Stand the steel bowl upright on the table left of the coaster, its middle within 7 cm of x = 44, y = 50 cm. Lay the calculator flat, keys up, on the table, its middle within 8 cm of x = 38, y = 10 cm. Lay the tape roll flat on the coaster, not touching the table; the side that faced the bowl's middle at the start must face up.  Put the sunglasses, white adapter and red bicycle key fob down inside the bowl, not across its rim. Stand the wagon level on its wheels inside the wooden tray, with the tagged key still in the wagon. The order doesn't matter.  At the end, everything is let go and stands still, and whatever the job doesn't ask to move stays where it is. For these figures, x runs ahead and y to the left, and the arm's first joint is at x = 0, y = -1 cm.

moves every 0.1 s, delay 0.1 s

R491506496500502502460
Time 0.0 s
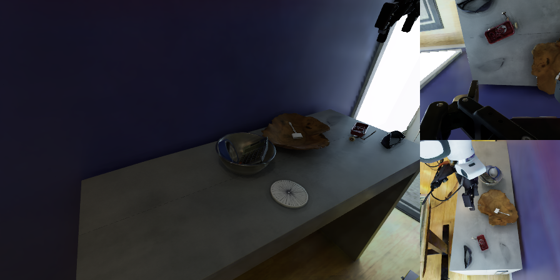C533 R637522419519595523408526470088e688432305

R482512492499504504460
R464523485499508508460
R449532480499512511465
R439539477498514513475
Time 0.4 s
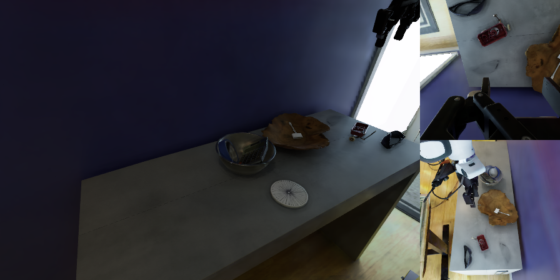C533 R631525416516596522406522473060e687432306

R434543475498516514485
R431546474498517515500
R428548473498518516500
R427549472497519517500
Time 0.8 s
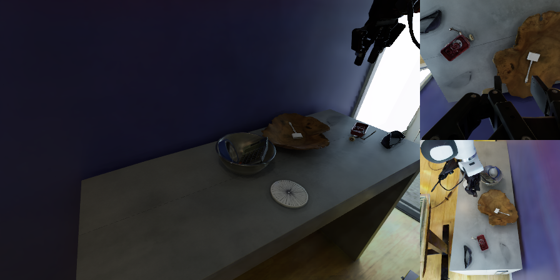C533 R612538407506598518401509487040e683431312

R426549471497519517500
R426549472497519517500
R425549472496519517500
R424550472496519517500
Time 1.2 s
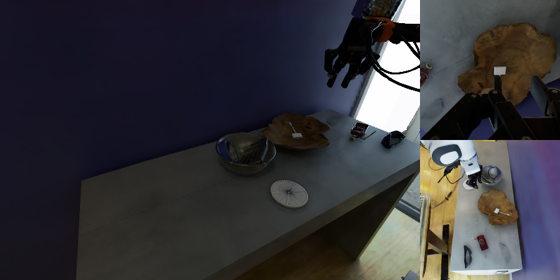C533 R591552397493598516400492504040e675432321

R424550472496519517500
R425549474496519516500
R425547476496518516500
R427544479496517515500
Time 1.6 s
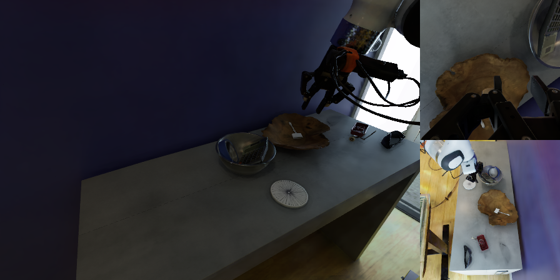C533 R570566387480597516405476522040e666435333

R430542482496516514500
R442535488497513511500
R451528493497511509500
R467517500499507506500
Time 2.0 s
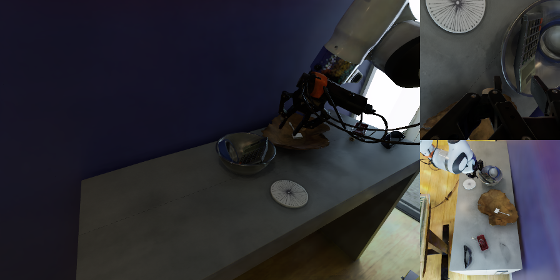C533 R553578378470594515413466536040e653442342

R479507505500505504500
R487501507501503503500
R491498507501502502500
R493497506
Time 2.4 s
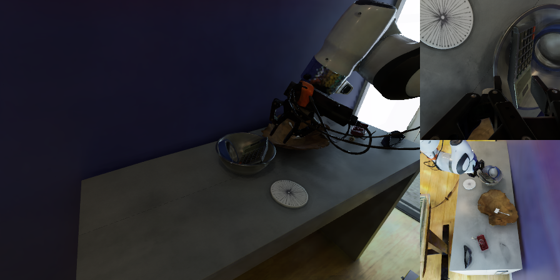C533 R548582377468593515416464540040e647446344

R494498505
R495499504
R496500502
R498501501
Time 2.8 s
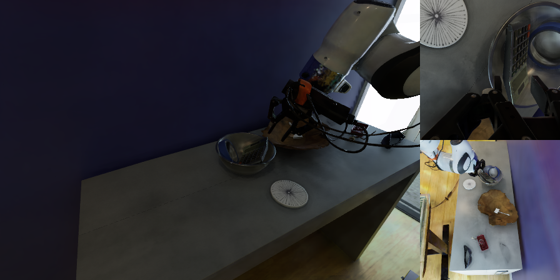C533 R547581379467593516416463541040e647446344

hold
hold
hold
hold
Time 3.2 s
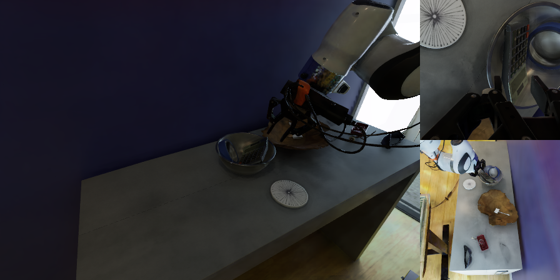C533 R546581379467593516417463541040e646447344

hold
R496507503
R491515506
R487523509500499500500
R484529510
R484528509
R486525508
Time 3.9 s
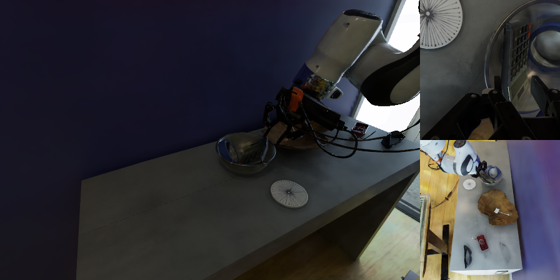C533 R544588381467593516416463540040e642451347

R488520507
R489516506
R490514505
R491514504
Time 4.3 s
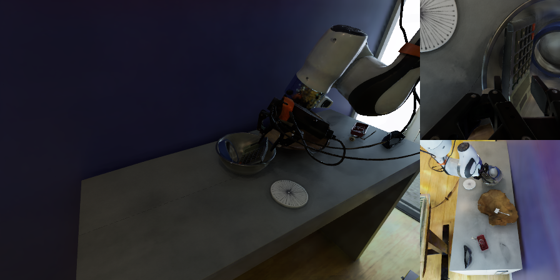C533 R541593383467593516416463540040e637455349

R491515504
R492516504
R492516504
R492516504
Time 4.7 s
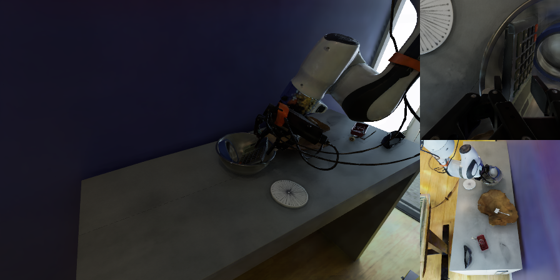C533 R539598384467593516416463540040e634459349

R493511503
R495507502
R496503502
R497500501
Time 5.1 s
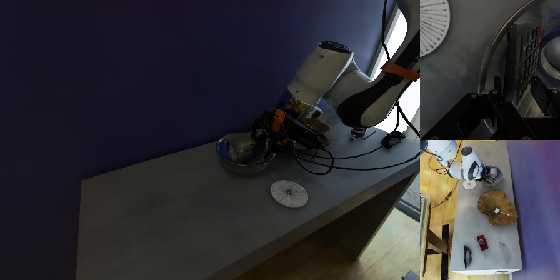C533 R538601384467593516416463540040e632461350

R498499501
hold
hold
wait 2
R500500500500500500460
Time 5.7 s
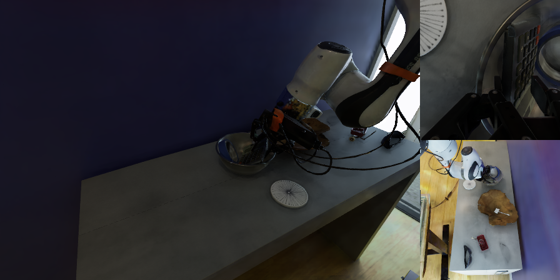C533 R538600384466593516416463540040e632462350

R500500500500500500460
R500500500500500500463
R501501500500500500469
R503502499500500499470
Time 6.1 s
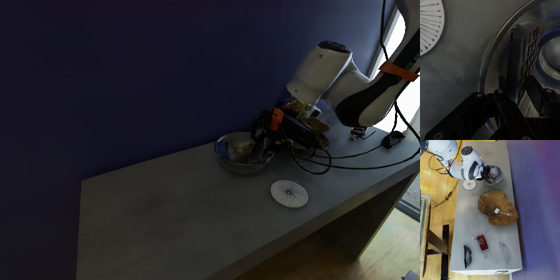C533 R537600384466593516416462540030e632462350

R503502499500500499470
R503502499
R503502499
R503502499
R503502499
R503502499
R503502499
R503502499
R503502499
R499497501
R496491503
R493485505
R491480506
R492475506499500497472
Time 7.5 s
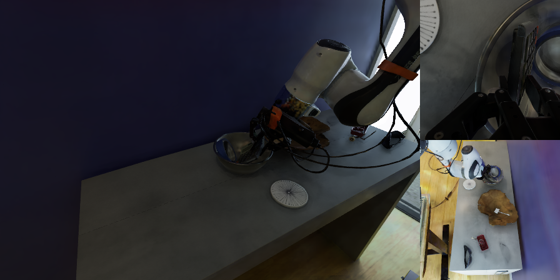C533 R535598385465592517417462540027e632461350

R493471506498499495474
R496458505495499490476
R499446503493499486478
R505436501490499482481
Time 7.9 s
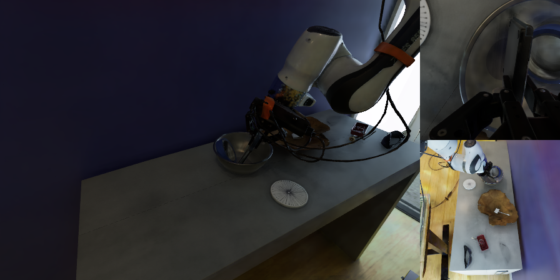C533 R533592386471595515415468542019e636459352

R510430499489498481481
R527439495491491488482
R543450493493484497490
R565470491496478504490
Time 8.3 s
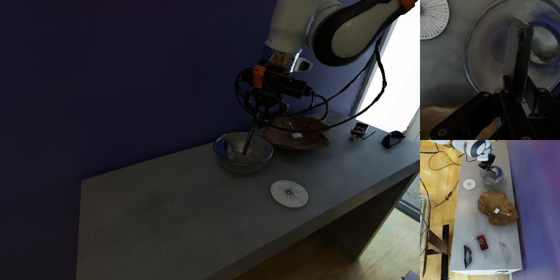C533 R535575387486599507410484542019e643453352

R584485489497475508490
R592493487499475511490
R593496486501476512490
R572495488504482508490
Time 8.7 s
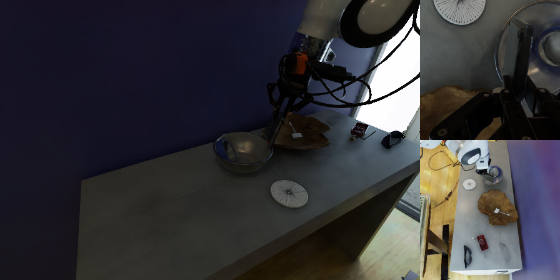C533 R553572387477597496405478522019e656444350

R566494489505484507490
R548493491505487505490
R550493492504486506490
R544495495505488505490
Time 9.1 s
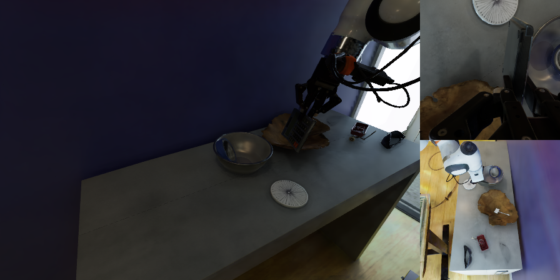C533 R569572385469595492405470509019e666438343

R552497496505487506490
R547497496505488505490
R558498495504484507490
R548496494503486505490
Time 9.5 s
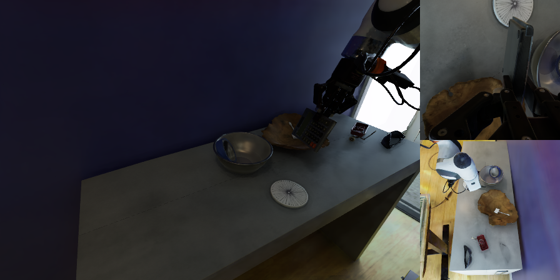C533 R581572384463592489407463498019e669435336

R560496494503483508490
R571496493503480510490
R582501492503475514490
R588506492503473516490
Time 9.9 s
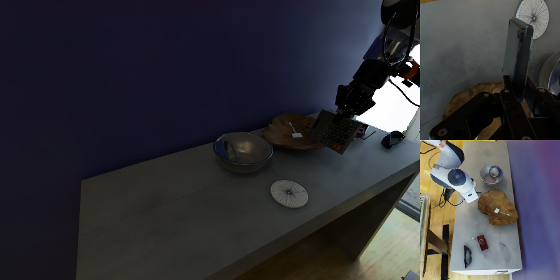C533 R597573383459589482412456483019e671433329

R563521493503475515490
R536535493503479514490
R511542493502485510490
R498546494500491507490
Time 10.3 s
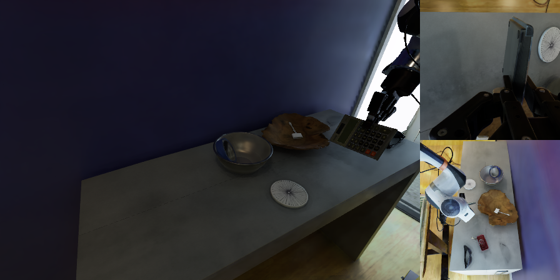C533 R617580383453584474424446463019e675433332

R494540500501496505490
R493533505501498505490
R493525507502499504490
R494519507502500503490
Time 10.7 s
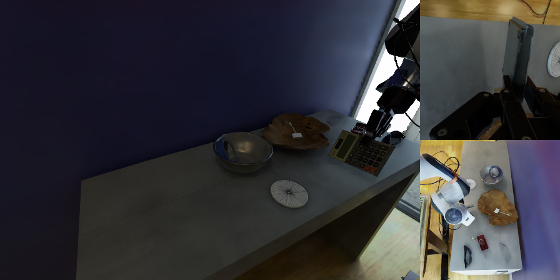C533 R618591380453583470428444460019e676437347

R494516507502500503490
R495514506502500503490
R495512506503500503490
R496509506503500502490
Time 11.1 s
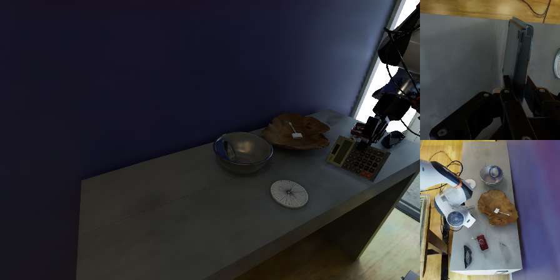C533 R617597380452582469428443460019e676441354

R496505506503500502490
R497502506503500502490
R497500506503500502490
R497499505503500502490
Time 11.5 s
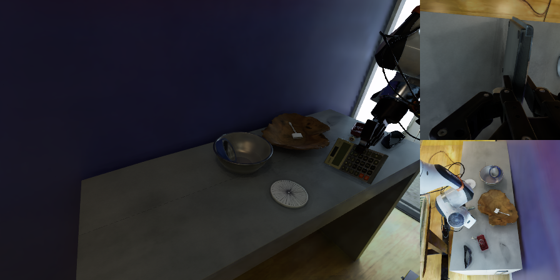C533 R617599381451582470428443461019e676442357

R497499505503499502490
R498499505503499502490
R498499504
R499499502
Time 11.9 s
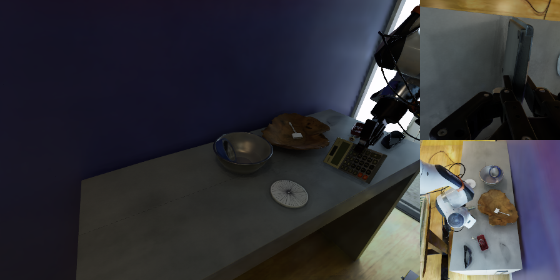C533 R617599381451582471429443459019e676442357

R499499501
hold
hold
R500500500500500500536
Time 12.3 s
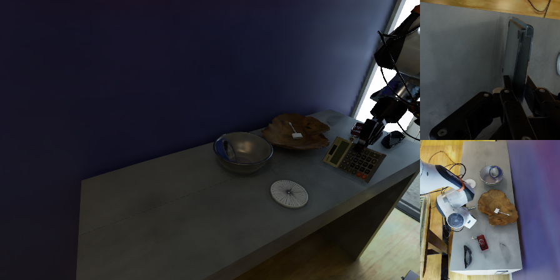C533 R617598382450582471430442458019e676442357

R500500499500500500536
R500500499499500500536
R500500499499500499526
R500500499499500499517
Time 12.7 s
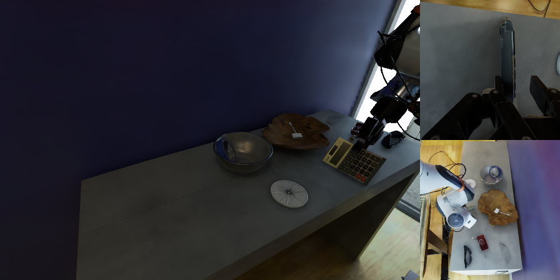C533 R617598382450582471430442458043e676442357

R500500499499500499507
hold
hold
hold
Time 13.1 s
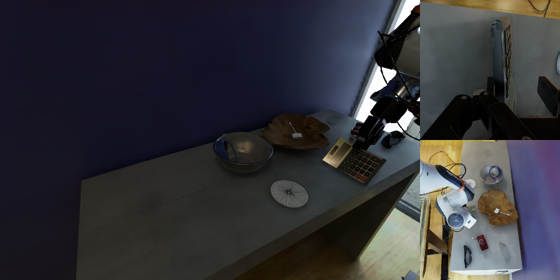C533 R617598382450582471429443459055e676442357

hold
hold
hold
hold
